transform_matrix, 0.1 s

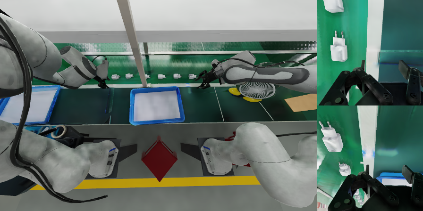R 505 -324 83, 5 52 -85, -100 0 -6, 72. L 528 432 69, 10 -11 -99, -99 -3 -10, 72. Camera 70 9 723, 36 -1 -93, -2 -100 0
right matrix: 0.031 -0.998 0.050 0.505 -0.855 -0.001 0.519 -0.324 -0.518 -0.059 -0.853 0.083; gripper: 0.072
left matrix: 0.023 -0.995 0.100 0.528 -0.994 -0.034 -0.106 0.432 0.109 -0.097 -0.989 0.069; gripper: 0.072

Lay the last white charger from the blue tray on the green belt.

right matrix: -0.001 -1.000 -0.002 0.478 -0.858 -0.001 0.514 -0.322 -0.514 0.002 -0.858 0.100
left matrix: -0.012 -0.999 -0.040 0.473 -0.930 0.026 -0.366 0.440 0.367 0.032 -0.930 0.104
